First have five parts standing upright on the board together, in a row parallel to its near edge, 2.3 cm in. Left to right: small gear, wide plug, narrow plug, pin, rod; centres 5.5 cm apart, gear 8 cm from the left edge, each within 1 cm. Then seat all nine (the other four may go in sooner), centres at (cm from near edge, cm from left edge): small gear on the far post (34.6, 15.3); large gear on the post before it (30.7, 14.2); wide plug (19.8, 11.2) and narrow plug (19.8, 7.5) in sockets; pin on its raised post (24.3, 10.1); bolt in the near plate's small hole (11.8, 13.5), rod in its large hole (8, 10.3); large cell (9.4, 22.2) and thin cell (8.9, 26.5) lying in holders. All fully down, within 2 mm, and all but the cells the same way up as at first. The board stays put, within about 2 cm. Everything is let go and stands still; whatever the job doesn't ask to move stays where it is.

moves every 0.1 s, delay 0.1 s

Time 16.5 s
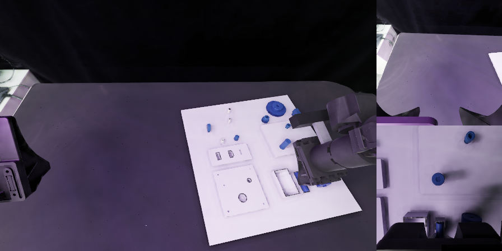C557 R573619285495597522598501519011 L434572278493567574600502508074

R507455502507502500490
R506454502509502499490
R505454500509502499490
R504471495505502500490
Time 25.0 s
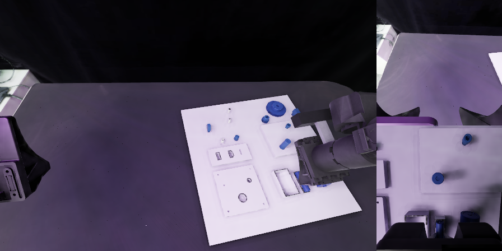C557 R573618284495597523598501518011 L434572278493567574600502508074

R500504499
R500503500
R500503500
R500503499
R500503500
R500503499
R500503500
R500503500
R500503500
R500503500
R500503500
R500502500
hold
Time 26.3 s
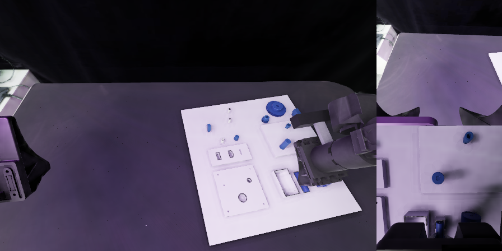C557 R573619284495597522598501518011 L434572278493567574600502508074

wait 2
R500485502501500500490
R501469504504500500490
R501462504505500500490
R500457504507500500490
R500457503508500500490
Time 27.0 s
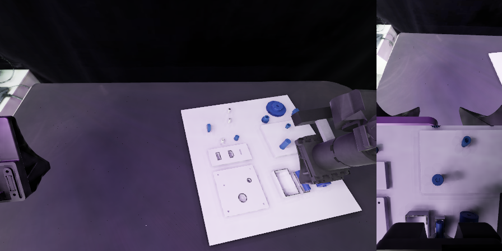C557 R573615285495597524598500518011 L434572278493567574600502508074

R500458502508499500490
R500473501505499500490
R500485500502500500490
R500494499
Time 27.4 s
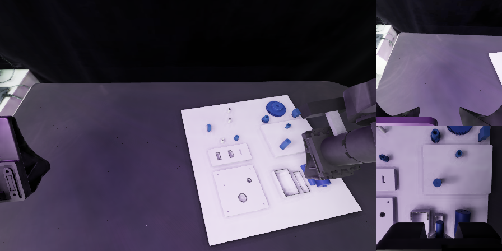C557 R573610286496596528598499518011 L434572278493567574600502508074

R500497498500500500490
R500499498
R500502498499500500490
R500505498
R500508498498500501490
R500508498
R500505498
R500502499
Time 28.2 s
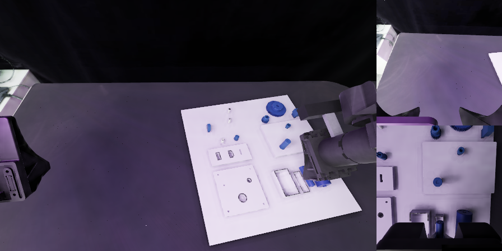C557 R573612286495596526598500518011 L434572278493567574600502508074

hold
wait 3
R500503499499500500490
R500505498498500501490
R500507498497500501490
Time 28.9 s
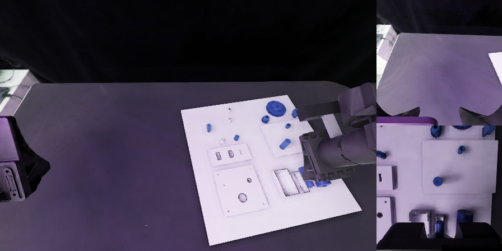C557 R573613286495597526598500518011 L434572278493567574600502508074

R500509498497500501490
R499509498497499501490
R499509498497499501490
R499509498497499501490
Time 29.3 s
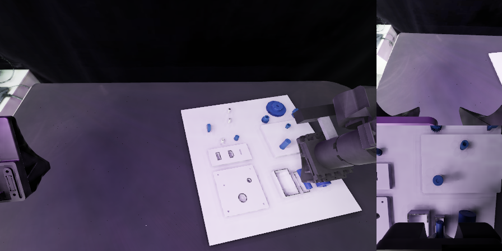C557 R573616285495597523598501518011 L434572278493567574600502508074

R499509498496500501490
R499507498
R500505499
hold
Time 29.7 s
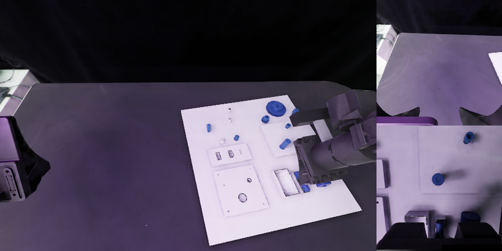C557 R573618284495598519598501518011 L434572278493567574600502508074

R500502500
R499502500
R499503500
R500503500
R500502500
hold
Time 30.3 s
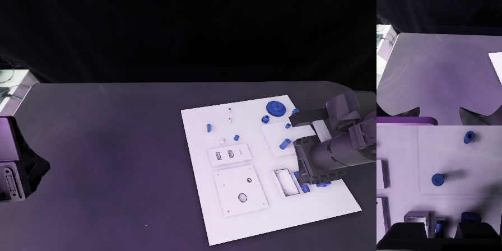C557 R573619285495598519598501518011 L434572278493567574600502508074

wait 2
R500499500
R499497501
R499497501500499500514
R499497500500499500512
R500497500500500500512
R500497500
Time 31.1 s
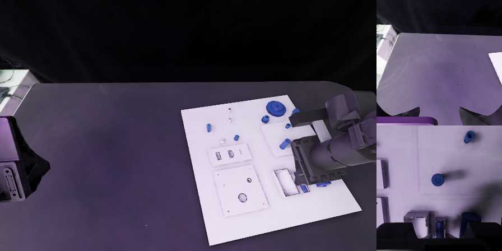C557 R573619285495598519598501518022 L434572278493567574600502508074

R500497500
R500497500
R500497500
R500481502502500500500
R500466503504500500500
R505455502504499500500
R511447502505499499500
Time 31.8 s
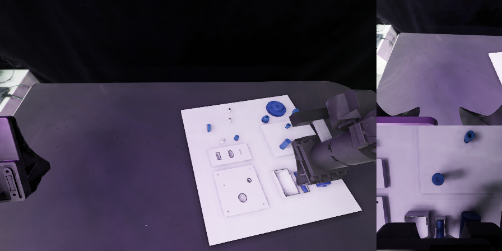C557 R573616285495598519598502518022 L434572278493567574600502508074

R522455504502500499528
R535468504498502499528
R539485506498502498516
R534500507498501498500
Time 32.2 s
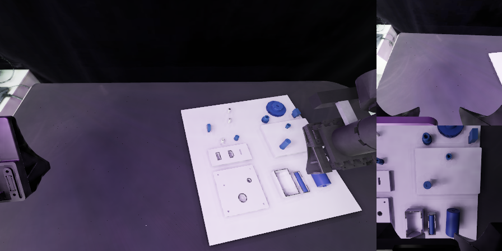C557 R581605290497597525599499515051 L434572278493567574600502508074

R525508505498500499500
R516503505
R511502504
R507501504502499499500
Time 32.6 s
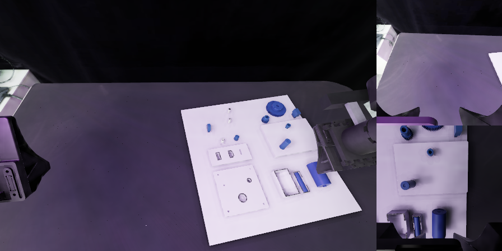C557 R586609289497598520599500515050 L434572278493567574600502508074

R505504503
R504507501501500499500
R504509498
R504508497
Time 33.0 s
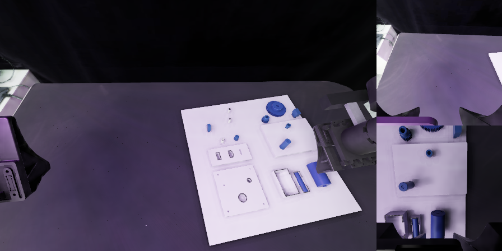C557 R586611289497598521599500515050 L434572278493567574600502508074

R504505499
R504502501
R502501502500500500500
R498501502
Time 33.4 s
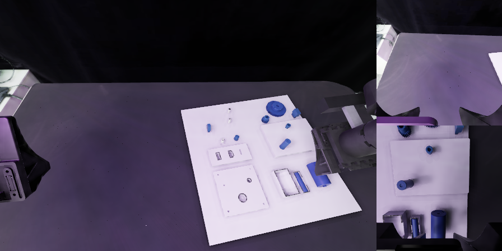C557 R586612289497598520599500515050 L434572278493567574600502508074

R496500502
R497500502
R498499502
R498499502
R499499502
R499499502
R499499502
hold
R499499502
hold
R500499502
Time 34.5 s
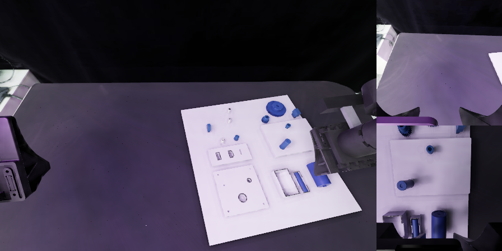C557 R586612289497598520599500515050 L434572278493567574600502508074

R500498502
R500498502
R500497502
R501501502
R501504502
R501507502
R501510501
R501509501
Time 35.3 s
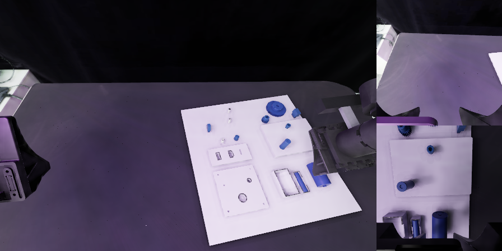C557 R586613290497598520599500515050 L434572278493567574600502508074

R500511499
R500513498
R500512497
R500513497
